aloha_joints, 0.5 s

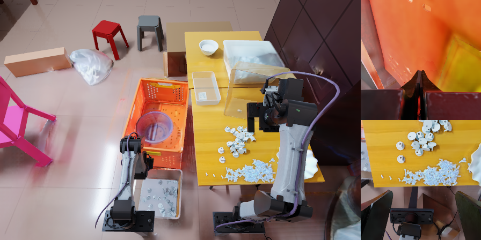R joints -11 85 111 -86 -6 -11, 276 -273 812, 51 0 -86, 2 -100 1, 87. L joints 1 177 63 65 0 -90, 400 199 197, 66 1 -75, 75 1 66, 0. Camera -114 28 1449, 55 -1 -84, 1 -100 2
[0.013, 3.082, 1.097, 1.134, 0.002, -1.569, 0.00, -0.198, 1.476, 1.933, -1.504, -0.103, -0.189, 1.00]

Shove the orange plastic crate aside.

[0.008, 3.033, 1.211, 0.989, -0.003, -1.572, 0.00, -0.198, 1.476, 1.933, -1.504, -0.103, -0.189, 1.00]
